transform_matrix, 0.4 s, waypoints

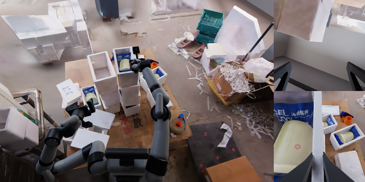R 619 -27 608, 74 15 -65, 20 -98 0, 13. L 278 249 646, 94 3 -35, -13 95 -28, 89. Camera -151 -27 1382, 57 -1 -82, 1 -100 2
right matrix: 0.640 0.204 0.741 0.619 0.137 -0.979 0.152 -0.027 0.756 0.004 -0.654 0.608; gripper: 0.013
left matrix: -0.329 -0.132 0.935 0.278 -0.306 0.952 0.026 0.249 -0.893 -0.278 -0.353 0.646; gripper: 0.089

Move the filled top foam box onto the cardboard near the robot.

right matrix: 0.638 0.212 0.740 0.612 0.142 -0.977 0.158 -0.032 0.757 0.004 -0.653 0.624; gripper: 0.006
